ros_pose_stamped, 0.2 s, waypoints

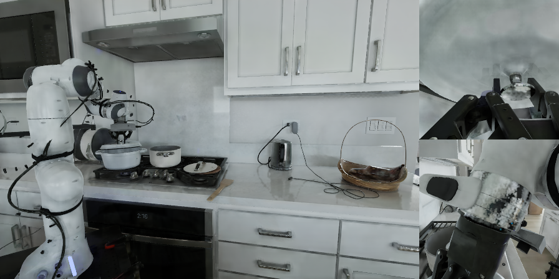R 283 584 201, 3 46 -88, -100 8 1, 34. Camera 79 -820 398, 52 84 -14, 85 -53 -1
pose: {position: {x: 0.2832, y: 0.5839, z: 0.2008}, orientation: {x: -0.657, y: 0.715, z: 0.165, w: 0.175}}
gripper: {position: 0.0339}

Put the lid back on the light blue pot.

pose: {position: {x: 0.2805, y: 0.5824, z: 0.1904}, orientation: {x: -0.649, y: 0.704, z: 0.194, w: 0.212}}
gripper: {position: 0.0003}
